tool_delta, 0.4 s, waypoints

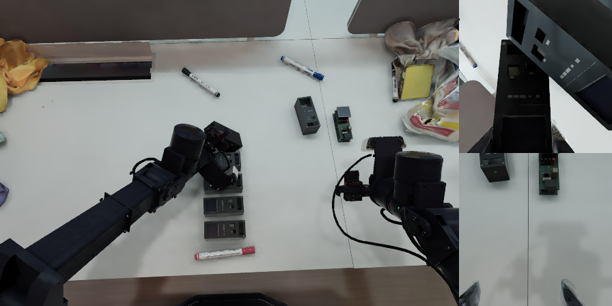R 292 614 196, -2 82 57, 100 -1 4, 57. L -32 671 308, 37 65 66, -71 66 -25, 39. Camera 756, 1 93 38, 100 -1 0

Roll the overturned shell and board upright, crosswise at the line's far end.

R499500500501500501501 L498489511480505455461
